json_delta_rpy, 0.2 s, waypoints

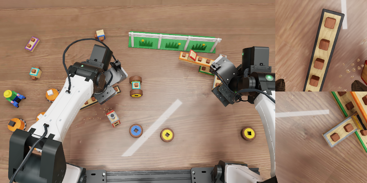R 294 -262 167, 36 4 -93, 62 -76 20, 78. L 312 157 108, 21 -3 -98, -80 -58 -15, 59. Camera 20 38 903, 33 -1 -94, -2 -100 0

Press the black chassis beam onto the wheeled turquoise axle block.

{"right": {"position": {"x": -0.1, "y": -0.2, "z": -0.1}}, "left": {"position": {"x": 5.5, "y": 4.7, "z": 11.9}, "rotation": {"roll": -5.8, "pitch": 1.5, "yaw": -8.6}, "grip": 0.62}}
